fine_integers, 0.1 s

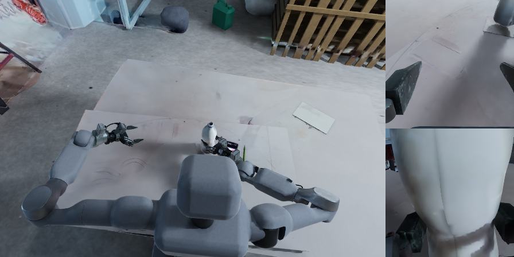R 507 -8 137, 70 69 -18, 70 -72 1, 68. L 469 368 178, 50 -72 -47, -82 -57 0, 87. Camera -164 33 1245, 55 3 -84, 9 -100 2
50702,-769,13713,-19451,-8002,-16283,6752,46894,36802,17780,20817,-10882,12494,8740

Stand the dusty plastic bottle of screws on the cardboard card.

50413,-356,12795,-19395,-7950,-16149,4464,46891,36803,17773,20820,-10871,12491,8819
